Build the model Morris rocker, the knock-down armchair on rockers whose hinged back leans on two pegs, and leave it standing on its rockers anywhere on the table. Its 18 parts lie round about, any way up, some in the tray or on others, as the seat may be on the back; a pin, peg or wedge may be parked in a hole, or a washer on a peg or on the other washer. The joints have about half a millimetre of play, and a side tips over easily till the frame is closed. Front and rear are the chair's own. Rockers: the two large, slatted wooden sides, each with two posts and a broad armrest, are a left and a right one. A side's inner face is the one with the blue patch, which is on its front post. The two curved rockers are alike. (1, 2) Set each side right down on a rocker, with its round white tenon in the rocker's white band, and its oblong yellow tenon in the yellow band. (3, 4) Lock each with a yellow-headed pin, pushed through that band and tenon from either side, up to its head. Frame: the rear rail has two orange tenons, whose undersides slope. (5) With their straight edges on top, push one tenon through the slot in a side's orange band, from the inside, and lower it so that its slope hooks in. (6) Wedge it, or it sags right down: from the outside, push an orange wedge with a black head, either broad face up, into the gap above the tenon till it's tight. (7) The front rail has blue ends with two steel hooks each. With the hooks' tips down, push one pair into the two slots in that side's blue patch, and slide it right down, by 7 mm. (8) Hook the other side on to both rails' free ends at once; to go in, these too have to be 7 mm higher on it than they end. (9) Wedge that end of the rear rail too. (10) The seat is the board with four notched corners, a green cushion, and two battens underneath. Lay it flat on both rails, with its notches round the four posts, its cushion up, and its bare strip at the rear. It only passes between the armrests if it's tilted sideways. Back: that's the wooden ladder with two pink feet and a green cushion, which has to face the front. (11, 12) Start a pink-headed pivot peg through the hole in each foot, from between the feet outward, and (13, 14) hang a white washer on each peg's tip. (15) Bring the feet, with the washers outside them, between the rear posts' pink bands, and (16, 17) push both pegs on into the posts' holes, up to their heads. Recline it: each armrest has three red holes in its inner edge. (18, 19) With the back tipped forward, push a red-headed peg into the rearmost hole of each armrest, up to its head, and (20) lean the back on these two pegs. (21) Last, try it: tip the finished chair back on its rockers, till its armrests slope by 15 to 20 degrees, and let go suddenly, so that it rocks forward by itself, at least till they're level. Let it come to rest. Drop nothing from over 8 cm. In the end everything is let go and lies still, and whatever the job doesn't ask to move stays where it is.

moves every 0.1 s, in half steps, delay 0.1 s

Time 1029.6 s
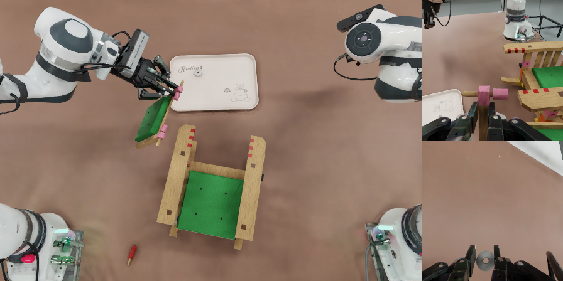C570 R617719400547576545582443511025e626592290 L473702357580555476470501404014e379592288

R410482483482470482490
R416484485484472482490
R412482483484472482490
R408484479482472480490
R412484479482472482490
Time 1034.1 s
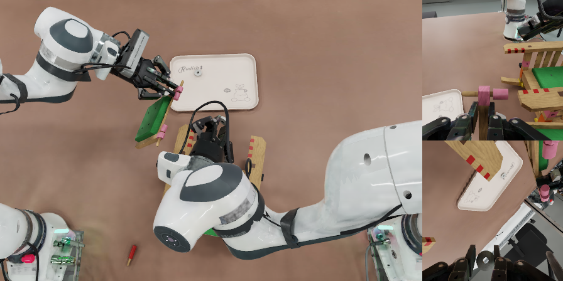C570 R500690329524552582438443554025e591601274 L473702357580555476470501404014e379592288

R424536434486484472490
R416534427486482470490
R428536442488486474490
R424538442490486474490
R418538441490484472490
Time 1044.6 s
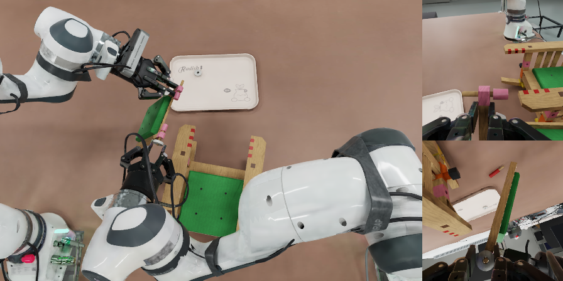C570 R462698320515548587408475530025e565626271 L473701357580555476470501404014e379592288

R498496502
R498496500
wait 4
R500500502
R502500504
R502502506
R502502508
R502502508
R502502506
R502502506
R502502506
R502502506
R502502506
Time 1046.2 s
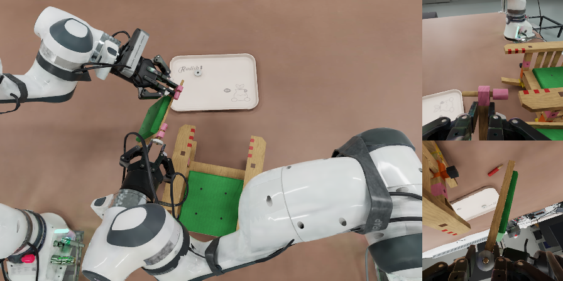C570 R462697320515547587408475529025e565626271 L473701357580555476471501404014e379592288

R502502504
hold
hold
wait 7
R500500500
R500500500498500500514
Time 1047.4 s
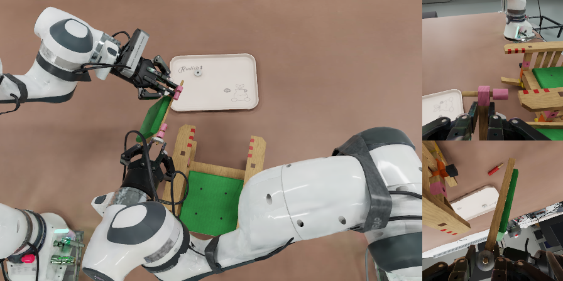C570 R462697321515547587408475530025e565626271 L473702357580555476471501404014e379592288

R500500500498500500510
R500500500498500500510
R500500500498500500506
L502496504
L504494506
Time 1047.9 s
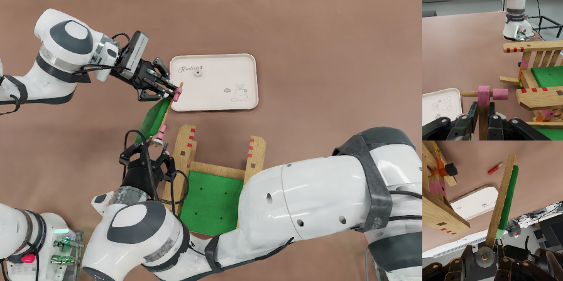C570 R462697321515547587408475530035e565626271 L473703356580555475471500404014e379592288

R500502496 L504494506
R500504496 L504494506
R500504496 L504494506
R500504496 L504494506
R500504496 L504494506
R500504496 L502498504
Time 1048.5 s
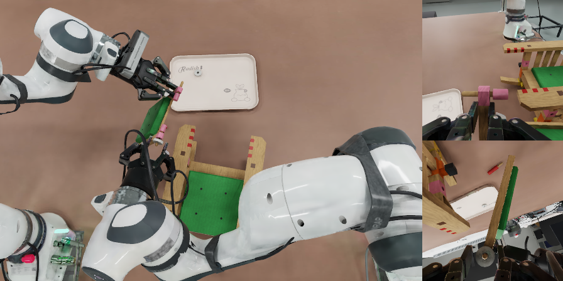C570 R462697321515547587408475530035e565626271 L473702357580555476470501404014e379592288

R500504496
R498502494
R498502490
R498500488
R498498486
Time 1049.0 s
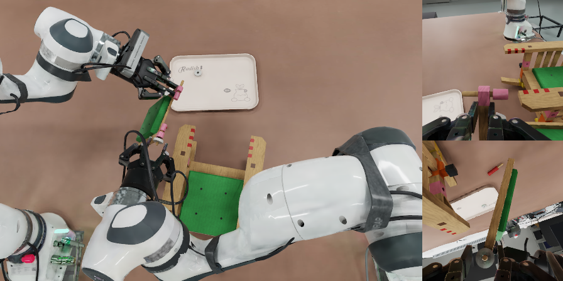C570 R462697321515547587408475529035e565626271 L473702357580555476470501405014e379592288

R498498484
R496496480
R496494478
R496492482
R496492480
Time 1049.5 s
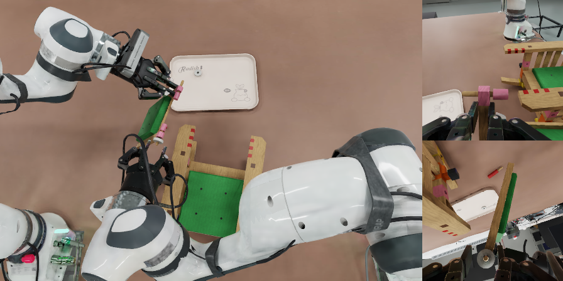C570 R461697318513548587407475528035e565626271 L473702357580555476470501405014e379592288

R496490480
R498490480
R498490480
R498490480500506498500
R500492484500506498500
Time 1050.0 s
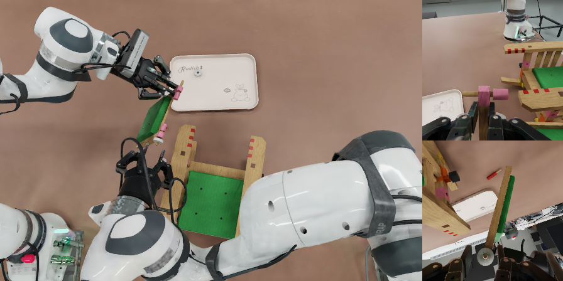C570 R461696316512548587407475527035e565626270 L473702357580555476470501405014e379592288

R500496486500506498500
R500498490500506498500
R502500492500508498500
R502500492500508498500
R500500492500506498500
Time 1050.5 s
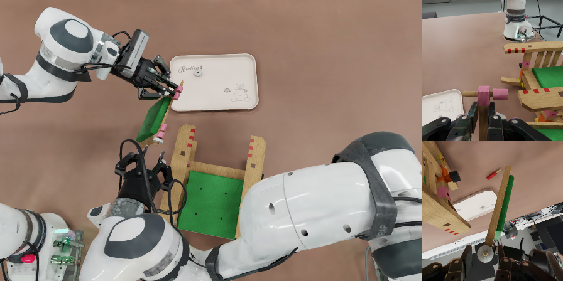C570 R461695315513548587407475528035e565626269 L473702357580555476470501404014e379592288

R498502492
R494506494
R494506500
R494506502
R496502504
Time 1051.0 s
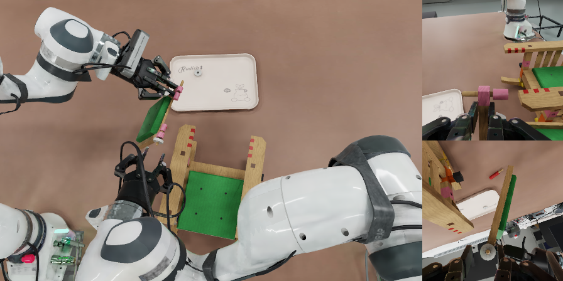C570 R461696314515548587408476530035e564628268 L473702357580555476470501404014e379592288

R500498504
R502496502
R502494502
R502496500
R502496500
R502496500
R502498500
R504498500
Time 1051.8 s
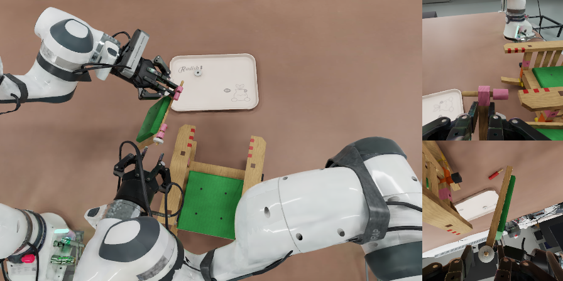C570 R460696314515548587408476530035e563629268 L473702357580555476470501404014e379592288

hold
R502498500492498504465
R502500500484496506465
R500500502472492510465
R502502504462488514479
R506504508456486516494
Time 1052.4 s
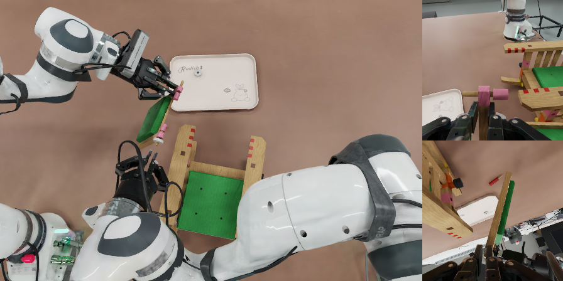C570 R459696313512557581408476531000e566625271 L473702357580555476470501404014e379592288

R512504506452486518500
R516504500452484518500
R518506494452484518500
R520506490452484518500
R520508490452484518500
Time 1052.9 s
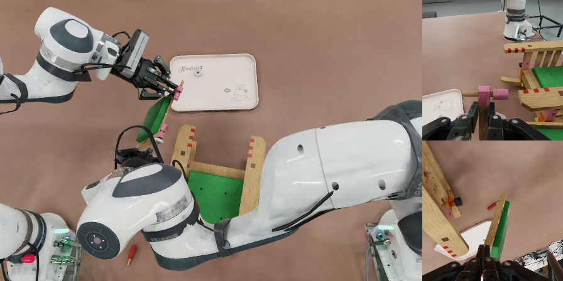C570 R457696315499580560409475532000e575615279 L473702357580555476470501404014e379592288

R520508490452484518500
R520508490452484518500
R520506488452484518500
R518504488454486518500
R518504490458486516500
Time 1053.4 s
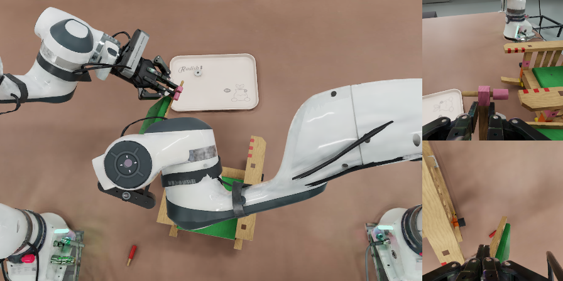C570 R457697314485594530408475532000e584608287 L473702357580555476470501404014e379592288

R518504490460488516500
R518504492468490512500
R518502496476492510500
R518500498486494506500
R518500498494496504500
